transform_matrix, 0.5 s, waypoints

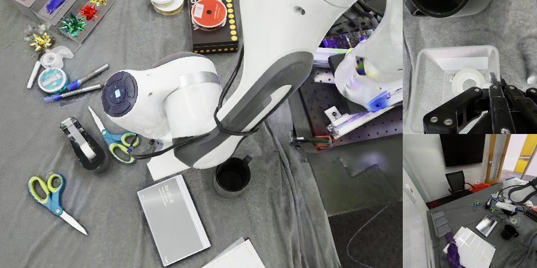R 466 71 90, -30 -3 -95, 95 6 -30, 3. Camera 491 302 848, -6 -30 -95, -98 21 0
matrix: -0.071 0.951 -0.301 0.466 0.997 0.064 -0.032 0.071 -0.011 -0.303 -0.953 0.090; gripper: 0.003

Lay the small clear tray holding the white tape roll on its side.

matrix: 0.158 0.938 -0.307 0.474 0.904 -0.262 -0.337 0.059 -0.397 -0.225 -0.890 0.088; gripper: 0.000
